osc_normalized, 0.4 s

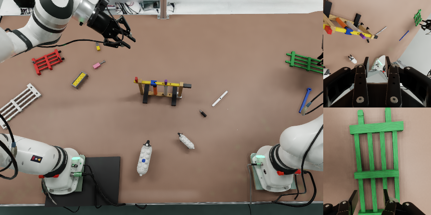R 562 -924 65, -3 2 -100, 93 -38 -3, 48. L 444 155 397, -16 -73 -67, 39 -67 63, 34. Camera -85 30 1055, 34 0 -94, -1 -100 0

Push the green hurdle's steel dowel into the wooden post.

[-0.002, -0.009, -0.047, 0.002, -0.008, 0.004, -0.08, 0.000, 0.004, 0.004, 0.005, -0.004, 0.002, 0.24]
